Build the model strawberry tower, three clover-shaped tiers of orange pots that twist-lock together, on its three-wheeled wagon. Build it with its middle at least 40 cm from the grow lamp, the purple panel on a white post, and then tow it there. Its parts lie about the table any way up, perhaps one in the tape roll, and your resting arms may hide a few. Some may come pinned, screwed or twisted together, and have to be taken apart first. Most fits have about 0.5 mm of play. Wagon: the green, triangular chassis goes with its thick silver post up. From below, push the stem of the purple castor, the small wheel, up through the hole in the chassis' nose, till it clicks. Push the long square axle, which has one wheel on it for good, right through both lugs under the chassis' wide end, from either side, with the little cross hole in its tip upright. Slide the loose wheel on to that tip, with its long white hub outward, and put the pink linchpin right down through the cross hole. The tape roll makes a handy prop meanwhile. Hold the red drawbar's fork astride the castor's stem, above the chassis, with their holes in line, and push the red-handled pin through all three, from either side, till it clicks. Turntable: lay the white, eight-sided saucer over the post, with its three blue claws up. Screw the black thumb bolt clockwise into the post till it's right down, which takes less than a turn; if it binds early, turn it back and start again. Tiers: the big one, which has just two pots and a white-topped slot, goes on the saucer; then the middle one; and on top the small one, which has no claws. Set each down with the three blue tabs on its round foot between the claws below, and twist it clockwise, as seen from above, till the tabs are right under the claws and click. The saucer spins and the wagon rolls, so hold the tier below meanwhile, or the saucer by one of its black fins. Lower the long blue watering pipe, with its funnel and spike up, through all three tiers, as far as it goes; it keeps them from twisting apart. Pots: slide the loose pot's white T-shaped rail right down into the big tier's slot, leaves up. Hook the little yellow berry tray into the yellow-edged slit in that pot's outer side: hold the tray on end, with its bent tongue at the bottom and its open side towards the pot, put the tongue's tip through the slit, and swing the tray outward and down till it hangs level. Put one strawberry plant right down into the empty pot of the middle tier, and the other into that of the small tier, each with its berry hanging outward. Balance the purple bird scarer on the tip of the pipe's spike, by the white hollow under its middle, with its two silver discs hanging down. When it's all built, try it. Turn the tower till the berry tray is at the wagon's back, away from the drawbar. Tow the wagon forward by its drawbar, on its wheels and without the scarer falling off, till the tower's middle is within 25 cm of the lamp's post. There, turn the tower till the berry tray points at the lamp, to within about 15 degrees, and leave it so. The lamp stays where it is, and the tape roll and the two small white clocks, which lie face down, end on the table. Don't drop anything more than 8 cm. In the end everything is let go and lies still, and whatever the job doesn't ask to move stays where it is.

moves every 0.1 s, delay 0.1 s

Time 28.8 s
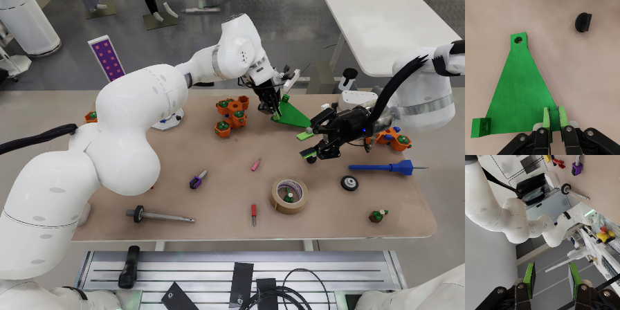C555 R539624344407514468528587459048e605545270 L537659403544587476453500412013e436599323

hold
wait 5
L500487500
L500474500
L496465495494493503490
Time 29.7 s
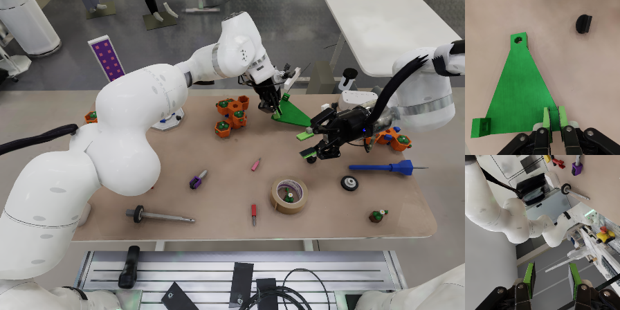C555 R539624344407514468528587459048e605545270 L538654404544587477453501412013e436599323

L493468490488486505490
L491474487483481506490
L490475486480478506490e497501502
L487475485478477507490e495498502
